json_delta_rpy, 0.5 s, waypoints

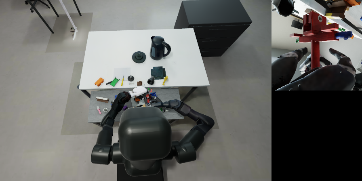R 397 -82 101, 82 56 -14, -57 74 -37, 44, tips 0 95 168, -4 159 182, -10 98 117, -31 99 119, -48 100 120. L 402 -71 126, -22 -56 -80, 56 -74 37, 17, tips -7 114 157, -7 158 166, 8 110 110, 33 113 109, 41 114 111. Camera 40 24 1092, 40 1 -92, -2 -100 -2

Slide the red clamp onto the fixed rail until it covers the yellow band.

{"right": {"position": {"x": 10.3, "y": 4.3, "z": 1.8}, "rotation": {"roll": 0.2, "pitch": -0.7, "yaw": -0.5}, "grip": 0.47, "thumb": {"thumb_x": 0.0, "thumb_y": 0.6, "thumb_z": -0.2}, "index": {"index_x": 0.0, "index_y": -0.5, "index_z": 0.0}}, "left": {"position": {"x": 0.2, "y": 0.1, "z": -0.3}, "grip": 0.00, "thumb": {"thumb_x": 0.0, "thumb_y": -0.2, "thumb_z": 0.1}, "index": {"index_x": 0.0, "index_y": -0.5, "index_z": -0.1}}}
